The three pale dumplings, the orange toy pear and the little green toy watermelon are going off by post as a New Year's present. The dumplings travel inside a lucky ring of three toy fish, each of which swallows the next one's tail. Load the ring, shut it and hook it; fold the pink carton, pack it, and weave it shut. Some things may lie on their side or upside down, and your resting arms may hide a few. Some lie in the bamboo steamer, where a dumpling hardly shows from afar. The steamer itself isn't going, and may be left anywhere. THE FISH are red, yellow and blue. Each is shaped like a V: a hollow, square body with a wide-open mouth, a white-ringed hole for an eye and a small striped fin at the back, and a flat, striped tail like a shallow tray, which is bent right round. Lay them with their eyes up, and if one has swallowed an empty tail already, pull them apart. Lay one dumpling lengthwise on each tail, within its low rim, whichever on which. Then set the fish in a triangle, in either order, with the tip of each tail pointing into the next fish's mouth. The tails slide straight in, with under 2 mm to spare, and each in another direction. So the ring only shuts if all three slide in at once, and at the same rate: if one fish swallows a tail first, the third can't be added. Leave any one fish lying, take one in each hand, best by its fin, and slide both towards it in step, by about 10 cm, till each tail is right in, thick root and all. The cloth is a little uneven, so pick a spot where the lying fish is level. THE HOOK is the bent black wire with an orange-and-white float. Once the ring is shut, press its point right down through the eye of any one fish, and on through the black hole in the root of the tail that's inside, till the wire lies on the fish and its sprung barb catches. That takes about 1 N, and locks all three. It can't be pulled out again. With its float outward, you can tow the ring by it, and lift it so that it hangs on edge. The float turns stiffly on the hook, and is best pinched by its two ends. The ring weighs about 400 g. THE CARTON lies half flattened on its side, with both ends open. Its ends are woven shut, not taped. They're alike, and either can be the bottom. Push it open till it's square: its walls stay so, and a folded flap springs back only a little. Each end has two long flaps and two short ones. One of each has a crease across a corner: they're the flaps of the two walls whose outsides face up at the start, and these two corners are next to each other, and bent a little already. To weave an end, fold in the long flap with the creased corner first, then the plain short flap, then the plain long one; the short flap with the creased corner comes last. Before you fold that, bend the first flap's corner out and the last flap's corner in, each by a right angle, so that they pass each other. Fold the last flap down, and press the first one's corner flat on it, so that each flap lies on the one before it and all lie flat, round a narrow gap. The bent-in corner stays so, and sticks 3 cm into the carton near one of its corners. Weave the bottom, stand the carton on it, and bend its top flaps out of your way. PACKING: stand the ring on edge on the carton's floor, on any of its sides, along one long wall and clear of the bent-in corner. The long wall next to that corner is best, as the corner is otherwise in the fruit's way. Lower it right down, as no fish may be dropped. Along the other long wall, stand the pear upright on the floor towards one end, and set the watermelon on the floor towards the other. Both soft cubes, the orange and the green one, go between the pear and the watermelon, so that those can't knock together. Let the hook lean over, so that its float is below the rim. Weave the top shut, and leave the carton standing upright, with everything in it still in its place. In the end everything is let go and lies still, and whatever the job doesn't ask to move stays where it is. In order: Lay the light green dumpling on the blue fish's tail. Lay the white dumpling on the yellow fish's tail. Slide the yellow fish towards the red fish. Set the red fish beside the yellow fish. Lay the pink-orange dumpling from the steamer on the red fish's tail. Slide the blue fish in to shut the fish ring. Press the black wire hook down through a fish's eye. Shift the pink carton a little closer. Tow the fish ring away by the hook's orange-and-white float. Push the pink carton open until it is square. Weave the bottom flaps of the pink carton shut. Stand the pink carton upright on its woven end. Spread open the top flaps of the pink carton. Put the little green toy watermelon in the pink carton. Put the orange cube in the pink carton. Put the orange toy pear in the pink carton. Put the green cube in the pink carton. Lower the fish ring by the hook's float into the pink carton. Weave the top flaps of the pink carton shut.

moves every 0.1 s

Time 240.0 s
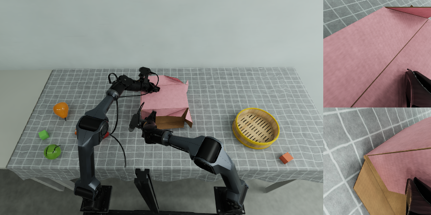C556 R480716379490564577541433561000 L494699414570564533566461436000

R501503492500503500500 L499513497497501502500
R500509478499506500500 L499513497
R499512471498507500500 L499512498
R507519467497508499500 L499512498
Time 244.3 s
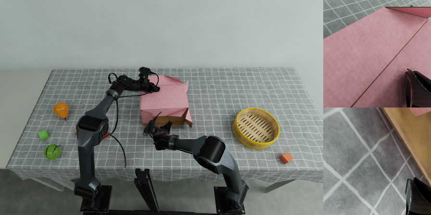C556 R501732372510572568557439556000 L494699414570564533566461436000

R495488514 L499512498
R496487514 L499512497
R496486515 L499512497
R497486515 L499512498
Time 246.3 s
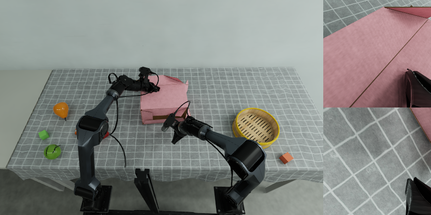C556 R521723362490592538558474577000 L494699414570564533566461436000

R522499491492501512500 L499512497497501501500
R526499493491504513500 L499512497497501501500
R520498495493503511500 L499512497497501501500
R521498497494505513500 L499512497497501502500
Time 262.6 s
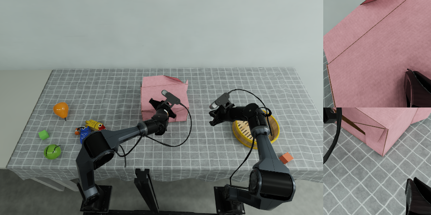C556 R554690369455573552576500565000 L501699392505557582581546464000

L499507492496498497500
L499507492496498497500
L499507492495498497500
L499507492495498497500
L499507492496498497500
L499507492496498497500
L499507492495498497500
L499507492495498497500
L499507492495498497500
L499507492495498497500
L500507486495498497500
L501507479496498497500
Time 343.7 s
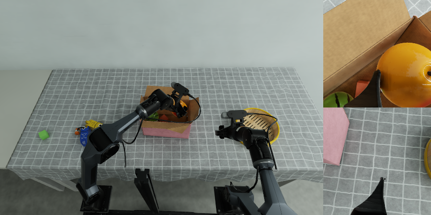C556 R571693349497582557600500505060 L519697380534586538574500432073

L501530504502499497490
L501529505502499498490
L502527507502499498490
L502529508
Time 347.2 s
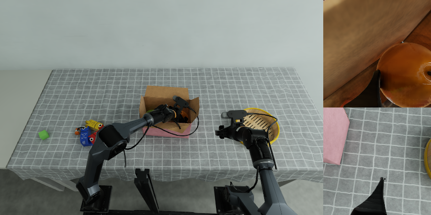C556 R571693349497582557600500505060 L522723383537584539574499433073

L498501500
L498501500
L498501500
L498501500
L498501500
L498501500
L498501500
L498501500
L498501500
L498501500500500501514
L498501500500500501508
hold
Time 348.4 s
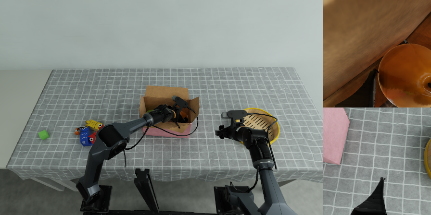C556 R571693349497582557600500505060 L521724384536585540574500433082

hold
L502499499
L502499499
L501499499
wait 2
L499492498
L497485497
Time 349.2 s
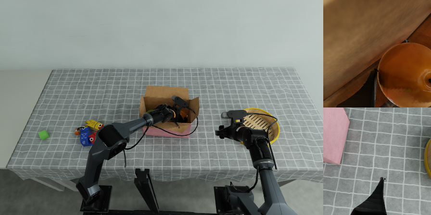C556 R571693349497582557600500505060 L521724384535585540574500433081

L494475495
L492465494
L493458493
L494455493
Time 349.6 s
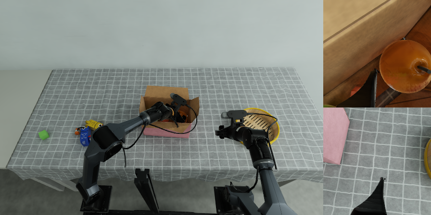C556 R571693349497582557600500505060 L518716382534585539575501433081

L498447495501500498500
L501441495502501497500
L503435496502501497500
L504433495503501497500
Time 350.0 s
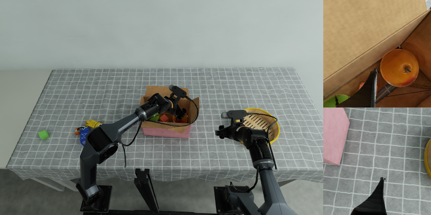C556 R571693349497582557600500505060 L517699382535584541576501434081

L504431494503502496500
L503430493504503495500
L492430493507504493476
L480431493509504492476
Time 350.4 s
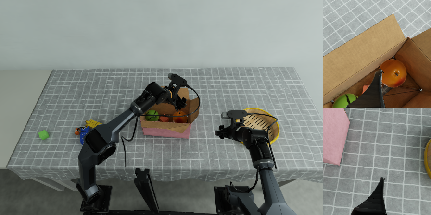C556 R571693349497582557600500505060 L517679382539581545575501434064

L469445494508502493487
L462460497507499495500
L460473497505498497500
L472483497503499498500
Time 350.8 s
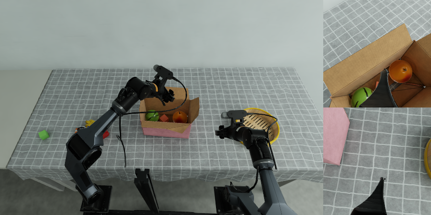C556 R571693349497582557600500505060 L504667382541576550576501436057

L472486497503499498500
L468488497503498498500
L463488496504497498500
L471488498504497497500
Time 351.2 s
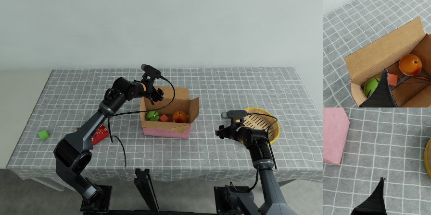C556 R571693349497582557600500505060 L492665382539575553579502439057

L471489498504496498500
L467491497503496498500
L462492496503495499500
L470492497503496498500
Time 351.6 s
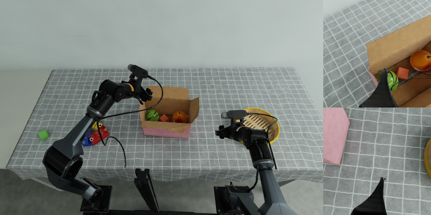C556 R571693349497582557600500505060 L479663382535574557583503445057

L471493497503495498500
L467495497503494499500
L462496496503493499500
L471495497503495499500
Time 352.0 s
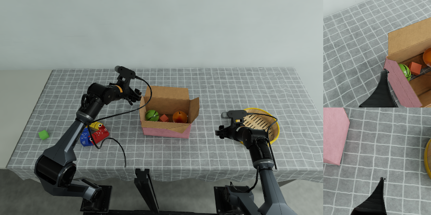C556 R571693349497582557600500505060 L467664381530574560588503452057

L471496497503495499500
L468497497503494499500
L462498496503492499500
L471497497503494499500
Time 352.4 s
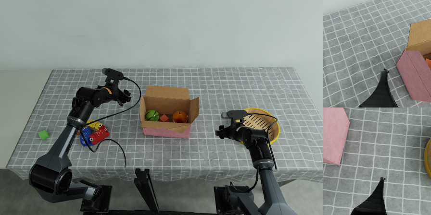C556 R571693349497582557600500505060 L455665381524574563592504461057

L471497496503493500500
L468499496503492500500
L462500496503490500500
L470499497503493500500
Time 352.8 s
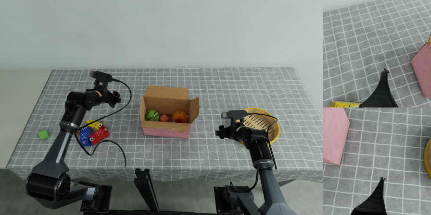C556 R571693349497582557600500505060 L443666379516573566596505471057

L471499497503493500500
L468500496502492500500
L462502496502490500500
L471500497502492500500
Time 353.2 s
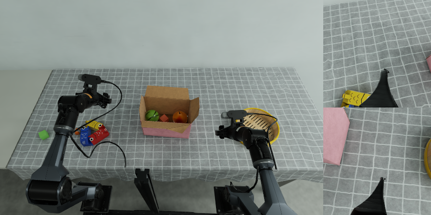C556 R571693349497582557600500505060 L431668378508574567598506482057

L471501497502492500500
L468502496502491500500
L462503495502489500500
L472501497502492500500
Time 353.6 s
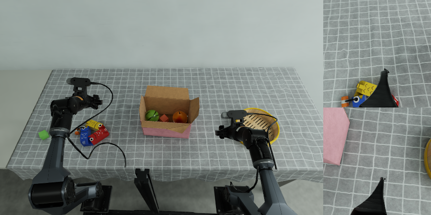C556 R571693349497582557600500505060 L419671377499574567600506495057

L472502497502492500500
L468503496501491500500
L462505495501489500500
L471503497501492500500
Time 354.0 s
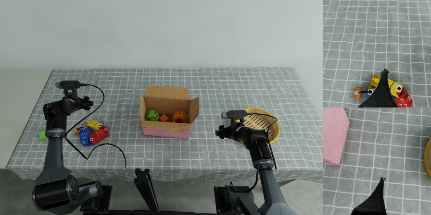C556 R571693349497582557600500505060 L407673375491575565600506507057

L471505497501492500500
L468507497500491500500
L462510497499489500500
L471509499499492499500
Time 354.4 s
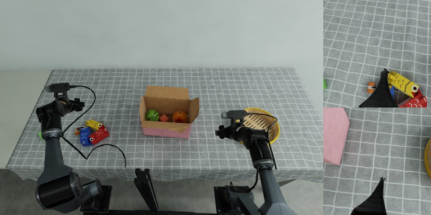C556 R571693349497582557600500505060 L396675373483576563598507519057

L470511499499492499500
L467513498498492499500
L461515497498490499500
L470512498499493499500
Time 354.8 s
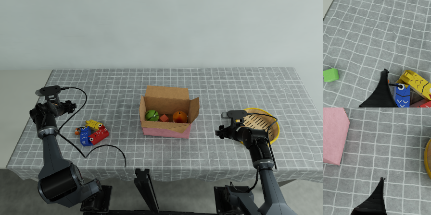C556 R571693349497582557600500505060 L385680371477578558595507529057

L470512498499493498500
L468514498498493498500
L463516497498492498500
L470511499499494499500
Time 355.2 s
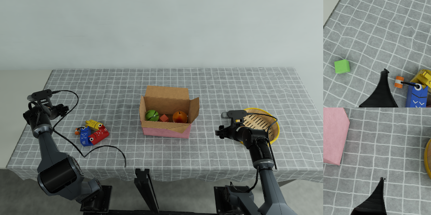C556 R571693349497582557600500505060 L374686368474581552592506538057

L470510499500494499500
L467511499500494499500
L461513498499493499500
L469509500500495499500
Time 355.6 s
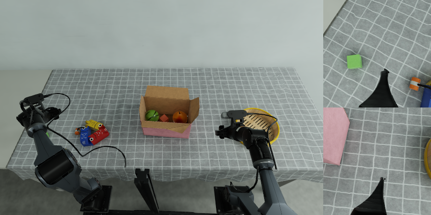C556 R571693349497582557600500505060 L364691366472584547589505546057

L470511500500495499500
L468514500500495499500
L464517499500494498500
L471513500500496499500
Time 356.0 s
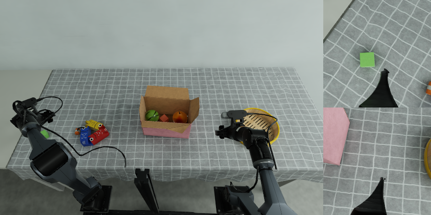C556 R571693349497582557600500505060 L354698364471586542585503552057

L472515500500496499500
L471519500500497498500
L469523499499496498500
L475518500500497498500
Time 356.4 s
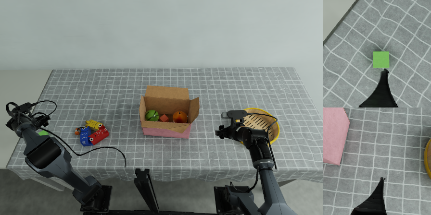C556 R571693349497582557600500505060 L346706362472588538583502556057

L481517501500499498500
L485515503500500499500
L487515504500500499500
L489513504
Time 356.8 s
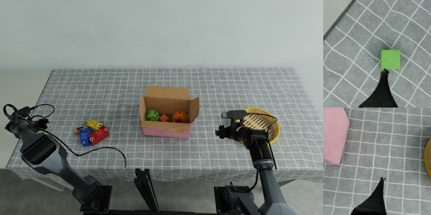C556 R571693349497582557600500505060 L343713361475590535582501557057

L491509504501500500500
L492507504
L493506504501501499500
L493506504
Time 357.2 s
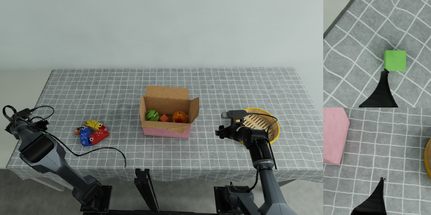C556 R571693349497582557600500505060 L341716361476591535582500558057

L494506504501500499500
L494506504
L494503505
L495500505
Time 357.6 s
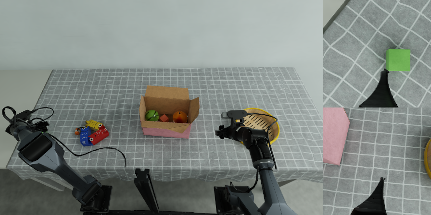C556 R571693349497582557600500505060 L340719360477591534582499558057

L496498505
L496497505
L496497505
L496497505
L496497505
L496497505
L496497505
L497497505
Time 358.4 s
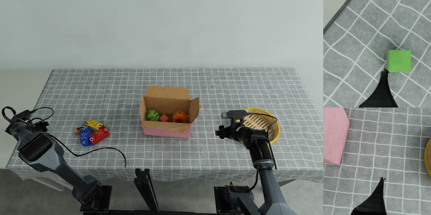C556 R571693349497582557600500505060 L340719361477591534582499558057

L497497505
L498498503
L498498503
L499498502
L499499502
L499499502
L499499502
L499499502
L499499502
L499499502
L499499502
L499499501
hold
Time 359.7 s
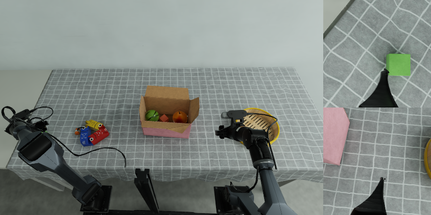C556 R571693349497582557600500505060 L339718362477591535582499558057

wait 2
L497511503499501500500
L494520506
L493525507500502500500
L495523507
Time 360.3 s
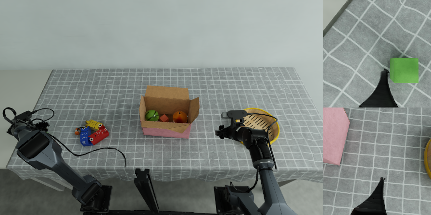C556 R571693349497582557600500505060 L337724363477591535582499557057

L497516505
L499514504
L501513502
L502513502
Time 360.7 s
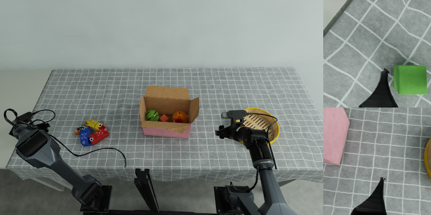C556 R571693349497582557600500505060 L335728364476590536582499557057

L503513501
L504513501
L505511501
L505511501
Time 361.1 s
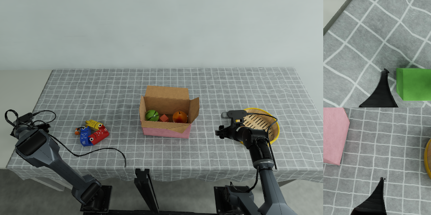C556 R571693349497582557600500505060 L334730365476590536582499557057

L505511501
L506510500499501498466
L507508500499501498466
L507506500499501498479
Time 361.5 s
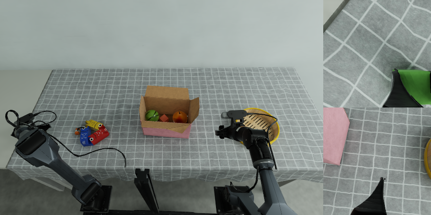C556 R571693349497582557600500505060 L334731365476590537582499557032

L506505499498501499492
L507505499498501499492
L507505499499501498492
L506505499
L506505499
L506505499
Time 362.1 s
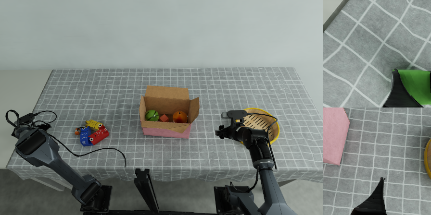C556 R571693349497582557600500505060 L335732365476590537583499556032

L506505498
L506505498
L506505498
L506505499
L506505499
L506505498
L506505498
L506505499
L505505499
L505504498
L505504499
L505504499
L505504499
L505505499
L505505499
L505504499
L505504499
L511482500501499500490
L517459502503497502490
L529444504505498503490
L536436506505499504490
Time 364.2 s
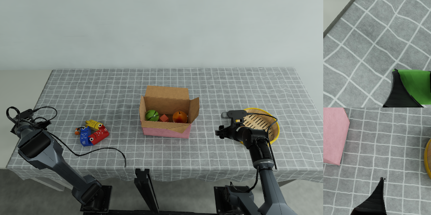C556 R571693349497582557600500505060 L340720367473588540582499558032

L545441506505502504490
L551447506504503503490
L555453505504505503490
L558456505504506502490
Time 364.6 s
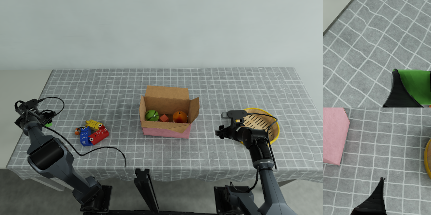C556 R571693349497582557600500505060 L355702369471584546584499554032

L560460505504507502490
L562462506504508502490
L555469505504508502490
L548474503503507502490
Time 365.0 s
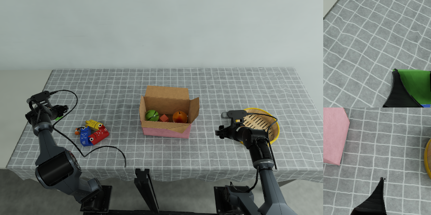C556 R571693349497582557600500505060 L374690372474580553589499545032

L543478501503507501490
L530485499502505501490
L530486500502505501490
L534486501502506501490
